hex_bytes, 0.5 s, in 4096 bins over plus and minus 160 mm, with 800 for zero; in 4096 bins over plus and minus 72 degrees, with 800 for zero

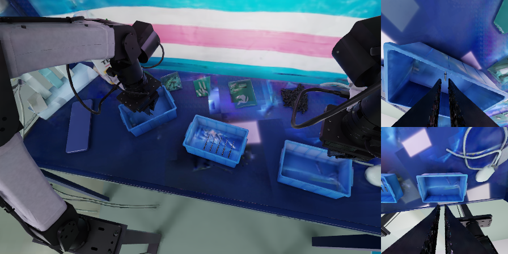R 225 416 150, 1 100 -1, 93 -1 -38, 11. L -176 522 333, 0 100 -2, 63 2 78, 16. Camera 550, -10 88 46, 99 11 0

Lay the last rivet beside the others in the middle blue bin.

800800800800800800E3A8017FF8088027FF804D43
